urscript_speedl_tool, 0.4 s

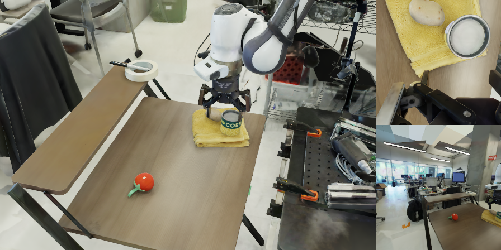R 109 712 1006, 3 100 4, 97 -1 -25, 89. Camera 812, 0 59 81, 100 0 0

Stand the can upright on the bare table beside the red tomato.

speedl(in_tool([0.008, 0.019, -0.002, 0.01, -0.04, -0.10]), a=5)
rq_move(1)
